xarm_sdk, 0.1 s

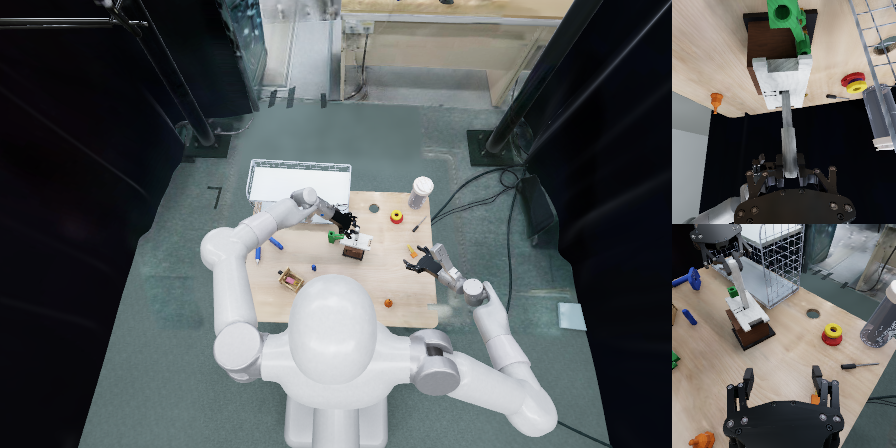R 369 -275 188, 63 62 -47, 71 -71 0, 71. L 462 -57 206, -18 -71 -68, 97 -24 1, 16. Camera -17 -4 1415, 38 2 -92, 3 -100 -1
right.set_servo_cartesian([369.0, -275.1, 187.8, -180.0, -61.9, 44.8])
right.set_gripper_position(850)
left.set_servo_cartesian([461.7, -56.6, 206.2, 179.5, 47.0, 75.5])
left.set_gripper_position(198)

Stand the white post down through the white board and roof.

right.set_servo_cartesian([369.2, -275.1, 187.9, -180.1, -62.0, 44.9])
left.set_servo_cartesian([461.2, -57.5, 202.1, 179.6, 47.2, 75.5])
left.set_gripper_position(0)
